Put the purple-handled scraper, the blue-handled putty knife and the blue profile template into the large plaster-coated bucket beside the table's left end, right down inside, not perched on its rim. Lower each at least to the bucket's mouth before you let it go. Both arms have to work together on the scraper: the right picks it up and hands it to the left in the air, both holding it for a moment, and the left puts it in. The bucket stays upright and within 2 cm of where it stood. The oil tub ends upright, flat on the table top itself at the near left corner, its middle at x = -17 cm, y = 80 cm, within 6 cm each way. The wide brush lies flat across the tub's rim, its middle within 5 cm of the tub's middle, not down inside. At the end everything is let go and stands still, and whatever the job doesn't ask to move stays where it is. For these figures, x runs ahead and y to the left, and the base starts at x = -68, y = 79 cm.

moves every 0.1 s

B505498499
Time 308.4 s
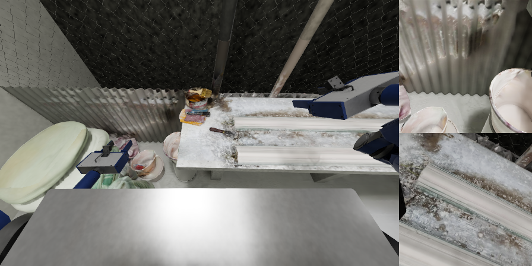C555 R597575342496565576589468533086e634584297 L402638335500538593600498501086e402622192 E500554

B509496494
B514495491
B517494491
B518494489
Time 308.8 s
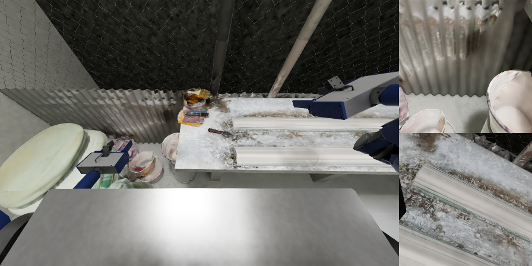C555 R598571345496565576589468532086e635581299 L403635338500538593600498501086e402618195 E500554

B518493489
B518493489
B518493489
B518493489
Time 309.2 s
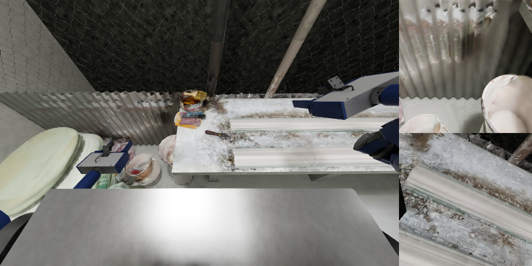C554 R597575343496565576589468532086e634585297 L402639336500538593600498501086e401622192 E500554

B518494488
B518494488
B517494489
B517493489
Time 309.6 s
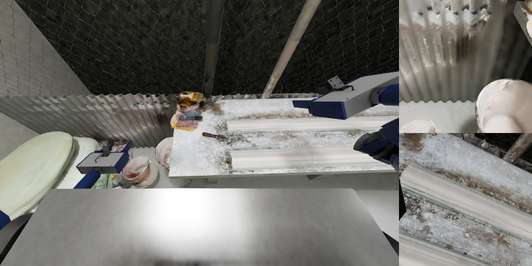C554 R593573339496565576589468533086e631583293 L399638332500538593600498501086e398621188 E500554

B517493489
B518493488
B518493488
B518494489
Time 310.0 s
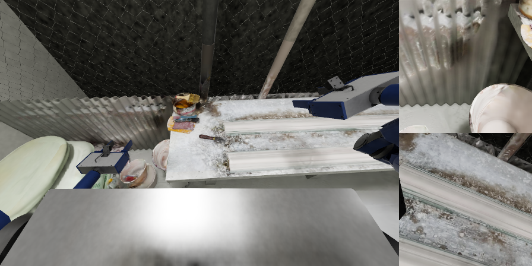C554 R596579344496565576589468533086e634589299 L402643337500538593600498501086e401627193 E500554

B518494489
B518494489
B518493489
B518493488
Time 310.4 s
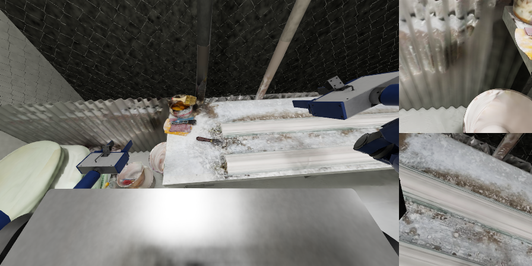C554 R597575344495565576589468533086e635585299 L402639335499538593600498502086e403622192 E500554

B518493488
B518493488
B518494489
B518494489
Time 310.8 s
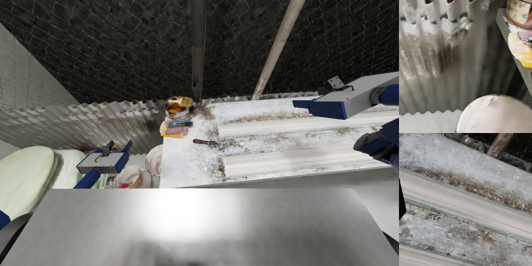C554 R593575346496565576589468532086e630585301 L398639340501538593600498500086e397622197 E500554

B518494489
B517493489
B517493488
B518493488
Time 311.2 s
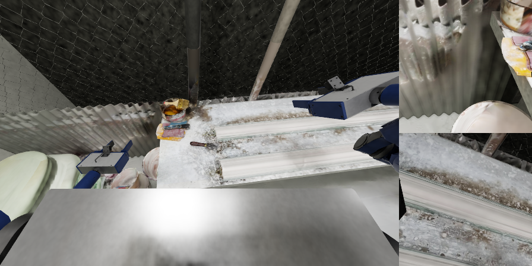C554 R598573343496565576589468532086e635583297 L404637337501538593600498500086e402620193 E500554

B518494488
B518494489
B518494489
B518493489
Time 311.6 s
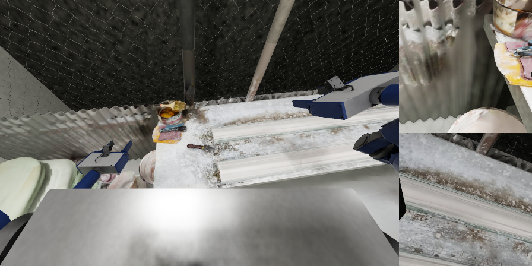C554 R595576344496565576589468532086e632586298 L400640337500538593600498501086e400623193 E500554

B518493489
B518493489
B518494488
B518494488
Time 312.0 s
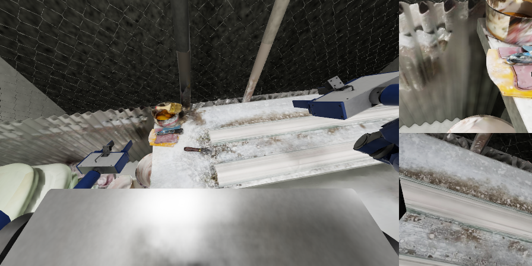C555 R591576344496565576589468532086e628585299 L396640337500538593600498501086e395623194 E500554

B518494488
B518494488
B518493489
B518493489
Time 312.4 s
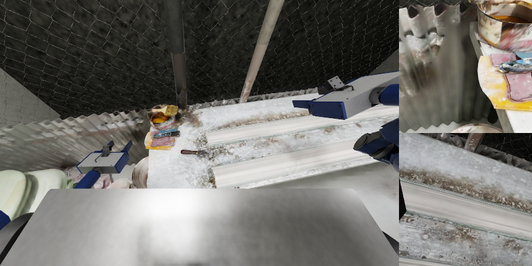C554 R594573345495565576589468533086e632583299 L400638336499538593600498501086e400621193 E500554

B518493489
B518494489
B518494489
B517494488
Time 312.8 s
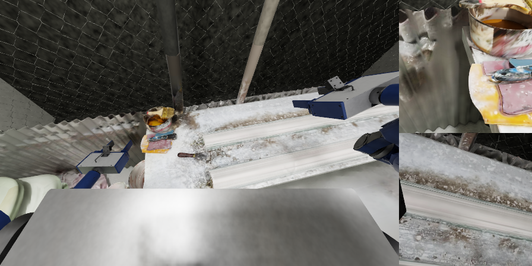C554 R599574342496565576589468532086e636584296 L404638337501538593600498500086e403621193 E500554

B517494488
B517493489
B513495492
B509497495
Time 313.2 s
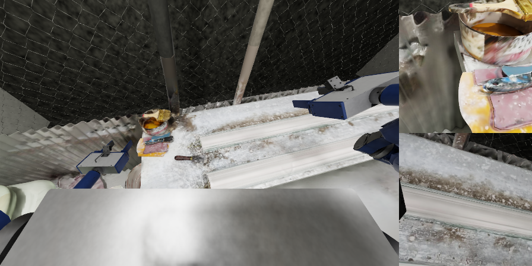C554 R597574345496565576589468532086e634584299 L403638338500538593600498500086e401621195 E500554

B505498498
hold
hold
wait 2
R497501501499499501500e498501500
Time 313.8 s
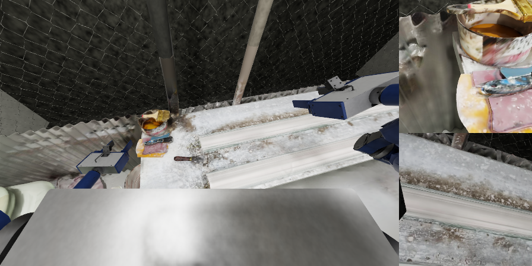C554 R597574344495565576589468533086e634584299 L402638338500538593600498500086e401621194 E500554

R489504506498496502500e493505501
R479508512495493504500e486511503
R468513516493491506500e479514504
R459520520491488507500e473519503
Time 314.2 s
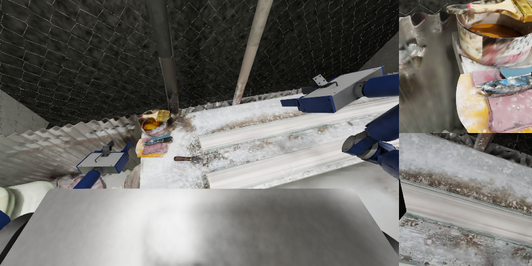C554 R586578350482570569586477545086e627589300 L402638338500538593600498500086e401621194 E500554

R452527524489486507500e468522502
R444535525488485507500e463523501
R437545523488485506500e459524498
R432555520487485504500e455524495
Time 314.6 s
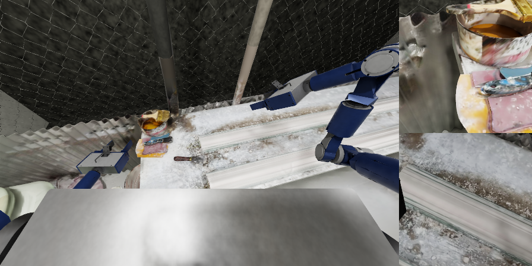C554 R565592360464577552576493564086e613597301 L402638338500538593600498500086e401621194 E500554

R426564514488484502500e452522493
R422571504489483499500e451520490
R419577492490481496500e450517487
R420578481492480495500e452513485
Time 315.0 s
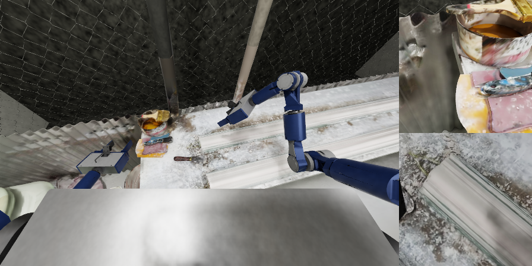C554 R528627362455586524554504584086e590607296 L402638338500538593600498501086e401621194 E500554

R422576470494479493500e454510484
R429570462496479492500e457507483
R437563458498479492500e461504483
R445553458500480493500e465502484
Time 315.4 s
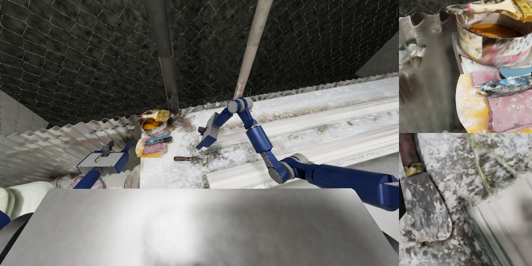C554 R499657346461592506525504597086e572609289 L402638338500538593600498501086e401621194 E500554

R455542461501482494500e471501485
R465532466502485495500e477500488
R476522475502488497500e485500491
R487512486501493498500e491499495
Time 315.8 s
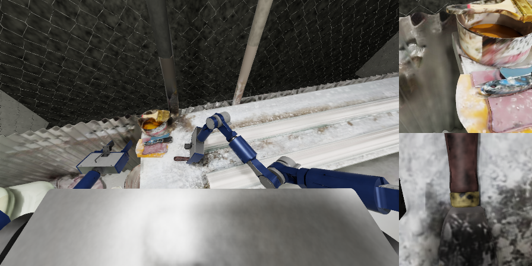C554 R485670333466594501504501600086e563609284 L402638338500538593600498501086e401621194 E500554

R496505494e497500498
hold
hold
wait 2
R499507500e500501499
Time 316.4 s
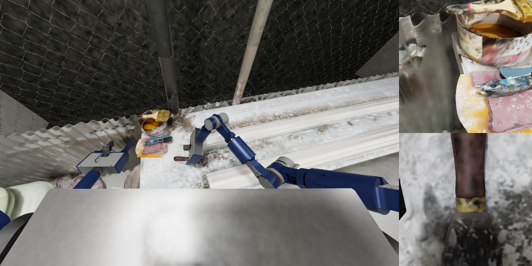C554 R484671332466594500503501600086e562609284 L402638338500538593600498500086e401621194 E500554

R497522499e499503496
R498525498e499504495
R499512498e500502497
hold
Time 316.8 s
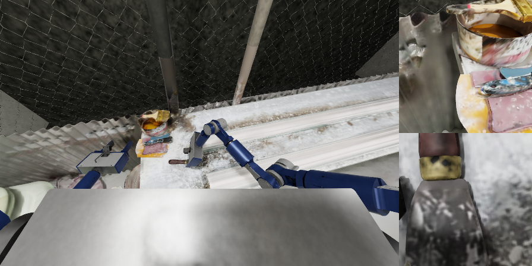C554 R484678332467594500503501600086e562610283 L402638338500538593600498501086e401621194 E500554

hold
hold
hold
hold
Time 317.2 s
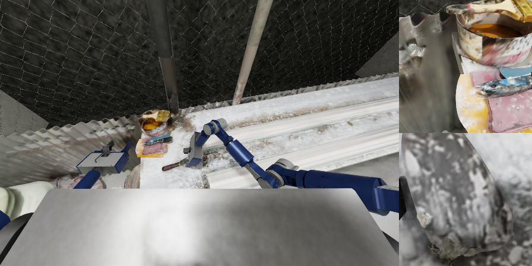C554 R484678332467594500503501600086e562610283 L402638338500538593600498500086e401621194 E500554

hold
hold
R491494495500493500500
R481487489500486500500
R478485487500484500500
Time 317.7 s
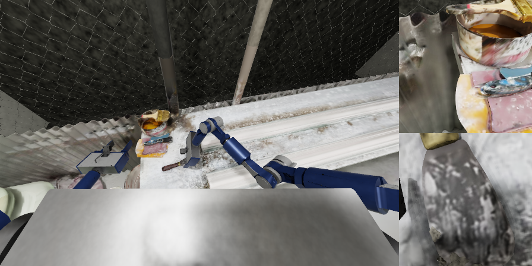C554 R479675329467594496490500599086e558606285 L402638338500538593600498501086e401621194 E500554

R478485488500484500500
R478485487500485500500
R477484488500485500500
R487491492500491500500
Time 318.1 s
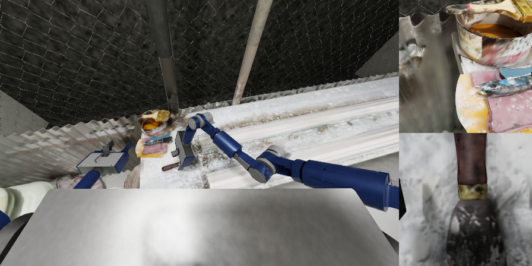C554 R470669323469594489467500594086e551597288 L402638338500538593600498501086e401621194 E500554

R496496499
hold
hold
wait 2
R500504499
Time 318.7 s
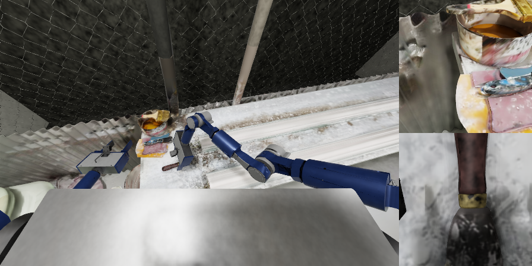C554 R469668323469594488466500594086e550596288 L402638338500538593600498501086e401621194 E500554

R499507499
R499508500
R499507500
R499506500
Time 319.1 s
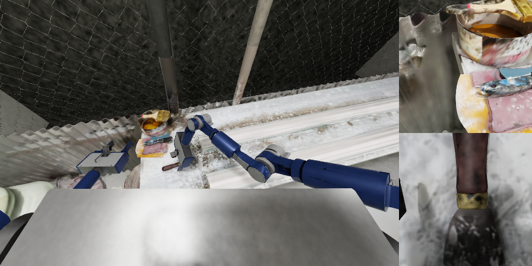C554 R469671323469594489467500594086e550596288 L402638338500538593600498501086e401621194 E500554

R499506500
R499505500
R499504500
R499504500
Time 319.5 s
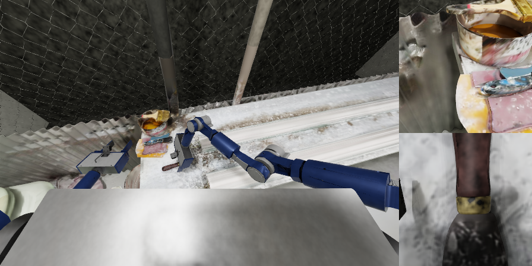C554 R469674323469594488467501594086e549596288 L402638338500538593600498501086e401621194 E500554

R499504499
R500503500
R500503500
R499503500
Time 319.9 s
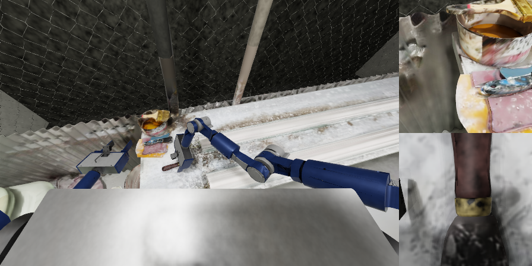C554 R469675323469594488467501594086e549596288 L402638338500538593600498501086e401621194 E500554

R499503500
R500502500
R500502500
R499503500
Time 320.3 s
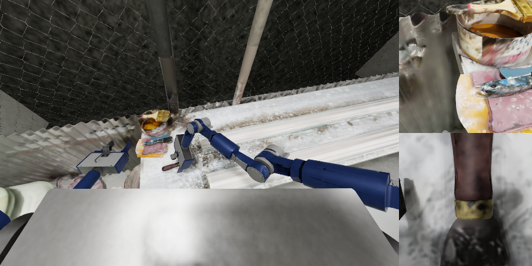C554 R468676323469594488467501594086e549596288 L402638338500538593600498501086e401621194 E500554

R499503500
R500502500
R500502500
R499503500
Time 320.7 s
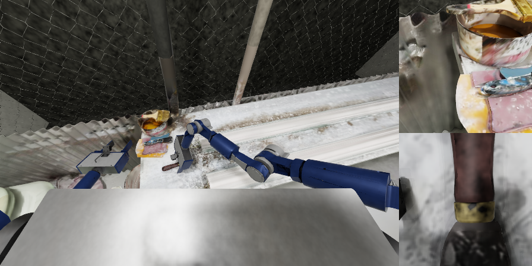C554 R468678323469594488467501594086e548595288 L402638338500538593600498501086e401621194 E500554

R500503500
hold
hold
hold
hold
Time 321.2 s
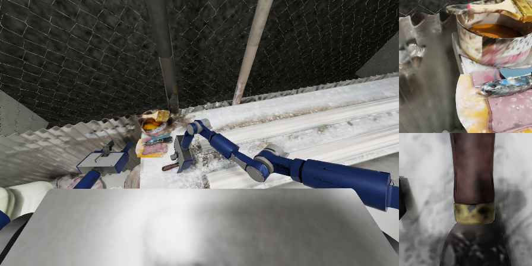C554 R468678323469594488467501594086e548595288 L402638338500538593600498501086e401621194 E500554

R500500500500500500460
R500500500500500500460
R499500500500500500460
R500500500500500500460
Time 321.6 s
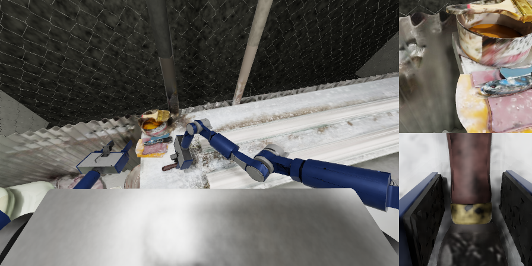C554 R468678323469594489467500594030e548595288 L402638338500538593600498501086e401621194 E500554

R500500500500500500466
R500500500500500500476
R500500500500500500476
R500500500500500500476
R502481502499501501490
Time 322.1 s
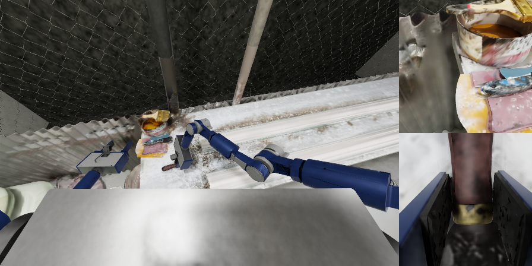C554 R468676323469594488467501594025e549595288 L402638338500538593600498501086e401621194 E500554

R504462504
R509459508499502504490
R514462511499503506490
R518464514498503506490
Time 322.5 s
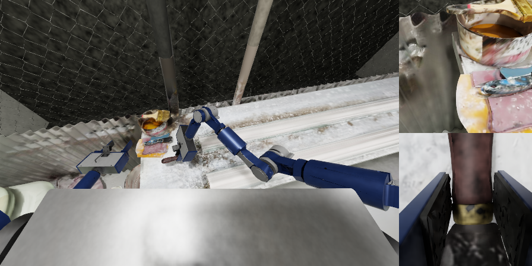C554 R472659327462592488470500595025e555599290 L402638338500538593600498500086e401621194 E500554

R519464515498503507490
R519464515498503507490
R518464515498503507490
R511480509499502503490
